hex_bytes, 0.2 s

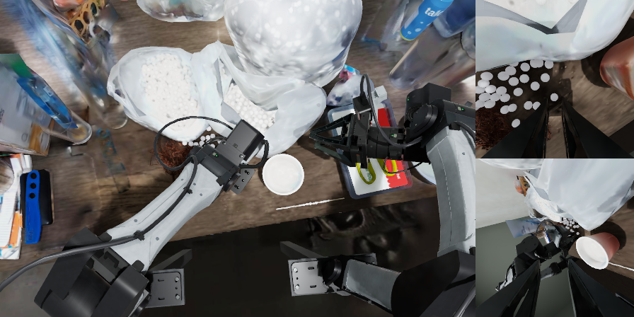R 162 568 148, -88 44 17, 39 88 -26, 42. L -7 734 116, 12 98 15, 81 -1 -59, 22. Camera 762, 1 98 19, 100 -1 0

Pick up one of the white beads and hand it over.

8008008008008008009237F47FF848800800800C78
